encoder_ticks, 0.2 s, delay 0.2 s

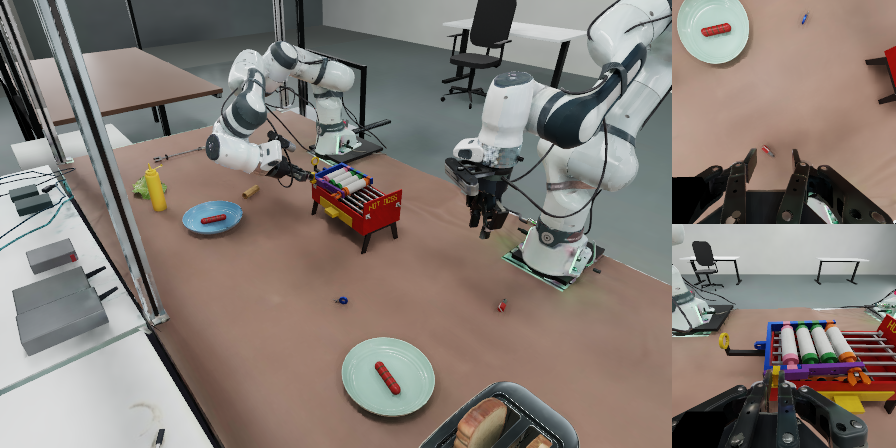R joints 2 65 51 -63 -3 70 -127, 403 -125 170, -86 6 -51, 7 100 0, 9. L joints -14 -36 5 -158 3 123 13, 331 470 241, 0 0 -100, -41 -91 0, 45. Camera 1126 908 806, -53 -65 -55, -78 63 0
2066,2790,2624,1334,2020,2848,600,9,1887,1637,2102,245,2078,3442,2198,45

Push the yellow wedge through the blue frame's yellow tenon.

2064,2783,2629,1329,2022,2842,605,0,1887,1637,2102,245,2078,3442,2198,45
